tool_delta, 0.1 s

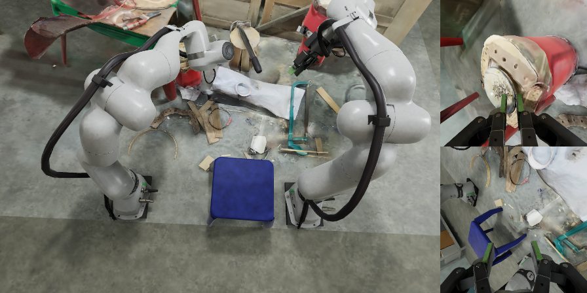R 327 897 669, -58 73 -36, 62 68 39, 60. L -133 1032 850, -53 70 48, 51 71 -48, 18. Camera 1274, 2 94 35, 100 -2 0

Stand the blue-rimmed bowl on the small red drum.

R500500500500500500501 L498500499500500500501
